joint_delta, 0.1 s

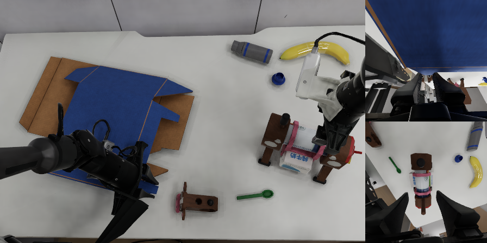R joints 4 82 -59 6 66 -67, 261 -261 195, 4 12 -99, 94 -34 0, 64. L joints -28 95 -31 -57 34 -53, 162 97 69, -13 -49 -86, 97 -26 0, 25. Camera -11 -21 851, 40 5 -92, 1 -100 -5

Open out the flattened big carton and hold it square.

R500500500500500500501 L505503518478497531489
